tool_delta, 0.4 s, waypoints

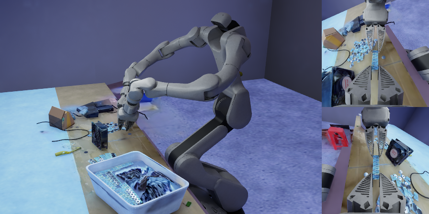R -214 772 1822, -8 67 -74, -97 -22 -10, 25. L -200 750 1727, -26 82 51, 97 24 11, 26. Camera 823, 0 34 94, 100 0 0

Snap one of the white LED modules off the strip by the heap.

R503501501499463499475 L500501501500500500474
